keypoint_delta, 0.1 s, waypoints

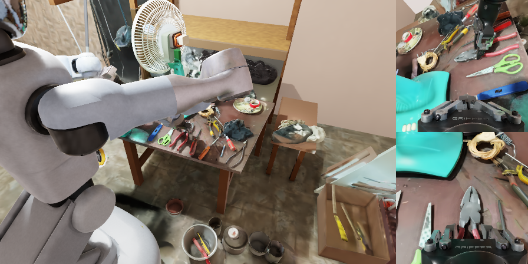R -60 750 885, 17 85 50, 95 0 -32, 43. L -236 637 948, 71 70 7, -37 46 -81, 0. Camera 766, 0 65 76, 100 0 0

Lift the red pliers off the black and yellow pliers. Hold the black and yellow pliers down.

R499500499494502499503501498 L501497500501498499501498499
